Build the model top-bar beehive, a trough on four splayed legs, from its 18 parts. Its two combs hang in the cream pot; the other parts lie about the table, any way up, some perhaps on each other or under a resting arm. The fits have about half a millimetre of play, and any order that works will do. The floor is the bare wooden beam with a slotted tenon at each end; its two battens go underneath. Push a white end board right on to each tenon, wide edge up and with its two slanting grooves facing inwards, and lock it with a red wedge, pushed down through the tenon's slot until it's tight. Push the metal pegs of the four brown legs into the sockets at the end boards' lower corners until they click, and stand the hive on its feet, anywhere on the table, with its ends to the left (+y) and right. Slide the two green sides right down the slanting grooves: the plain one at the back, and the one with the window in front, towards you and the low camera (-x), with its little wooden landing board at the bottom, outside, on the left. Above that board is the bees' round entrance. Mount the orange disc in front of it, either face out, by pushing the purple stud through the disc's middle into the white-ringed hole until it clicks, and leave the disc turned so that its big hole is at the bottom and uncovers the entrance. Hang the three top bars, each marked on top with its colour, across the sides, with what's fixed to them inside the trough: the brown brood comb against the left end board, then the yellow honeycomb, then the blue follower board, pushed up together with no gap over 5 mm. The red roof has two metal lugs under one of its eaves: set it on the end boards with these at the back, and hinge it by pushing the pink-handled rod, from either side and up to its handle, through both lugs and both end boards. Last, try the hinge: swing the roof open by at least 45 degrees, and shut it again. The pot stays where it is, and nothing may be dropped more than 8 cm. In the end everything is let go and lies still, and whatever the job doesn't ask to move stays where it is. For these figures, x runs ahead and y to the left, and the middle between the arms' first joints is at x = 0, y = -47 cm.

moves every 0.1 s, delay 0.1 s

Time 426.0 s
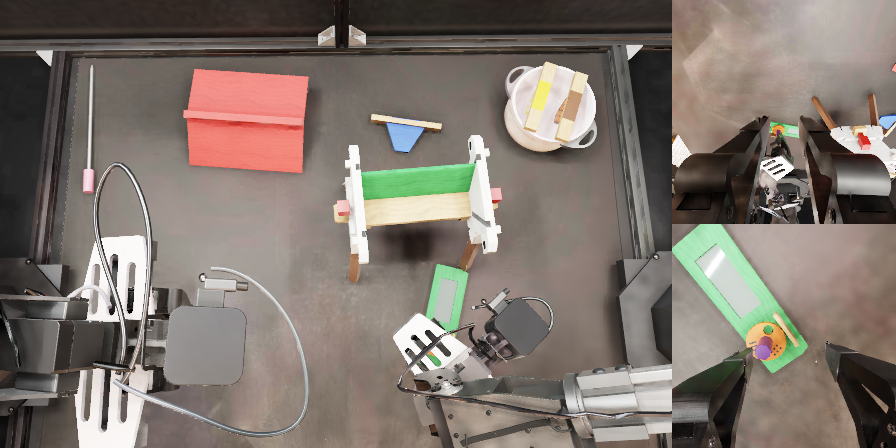C578 R533667244520596518565501424055 L466618249530595501498500600021

R496498502499522501500
R496498501499521501500
R496498501499522501500
R496499501499522501500
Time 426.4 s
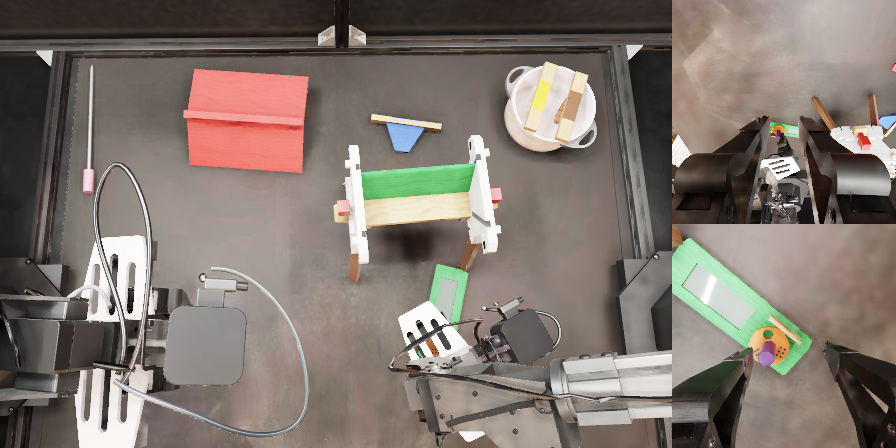C578 R532667244523597512541501409055 L466618249530595501498500600021

R497499502500522500500
R496499502499521501500
R496498502499521501500
R496499503496517501500
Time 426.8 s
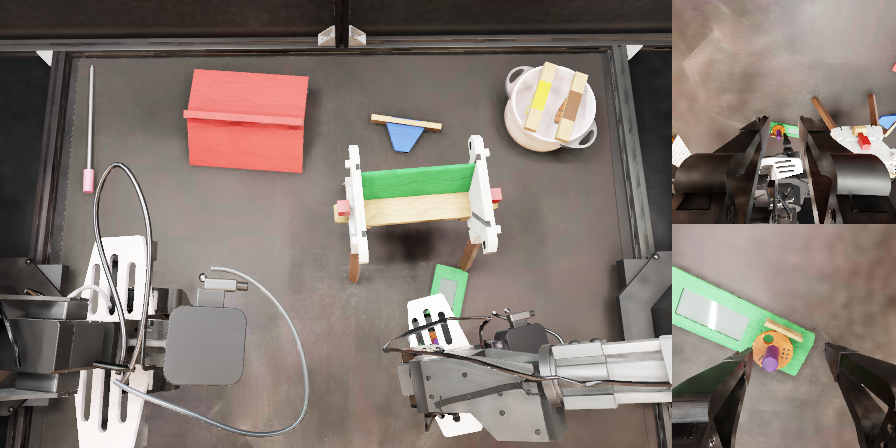C578 R533668245526597506518501402055 L466618249530595501498500600021

R496498502497511501500
R496497502498506501500
R497497500499503500500
R497497500
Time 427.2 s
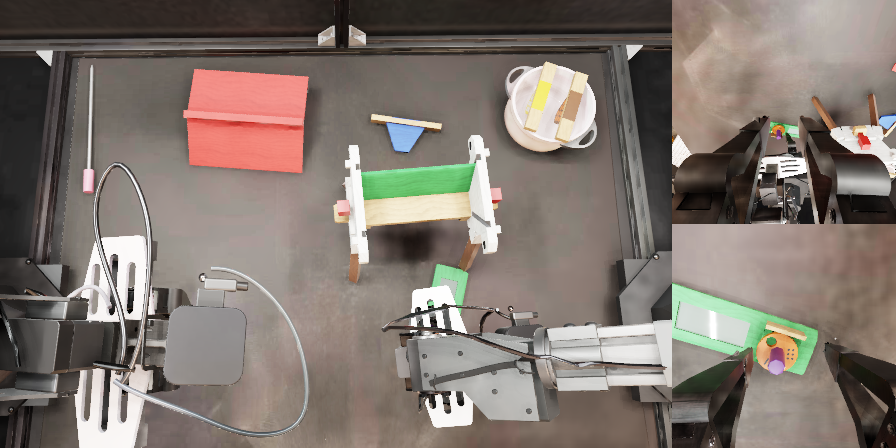C578 R532669246526597502511499401055 L466618249530595501498500600021

R497496500
R497496500
R498497501
R498497500
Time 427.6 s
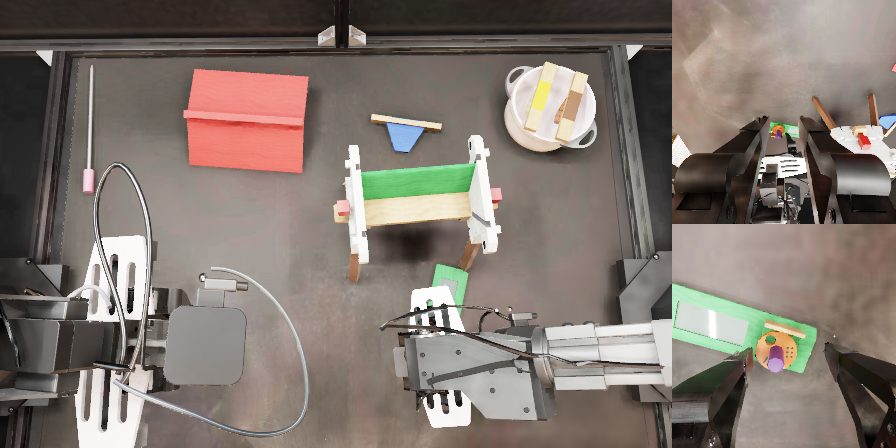C578 R532668245526597501510498400055 L466618249530595501498500600021

hold
hold
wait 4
R499499501500500501460
R499499500500500501460
